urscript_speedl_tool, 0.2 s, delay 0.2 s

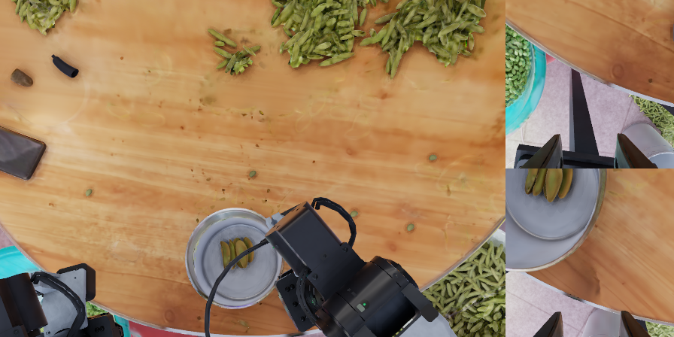R 30 683 28, -21 97 10, 87 14 48, 32. L -240 682 -42, 6 99 16, 96 -10 25, 32. Camera 836, -6 96 27, 100 6 0

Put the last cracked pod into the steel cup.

halt
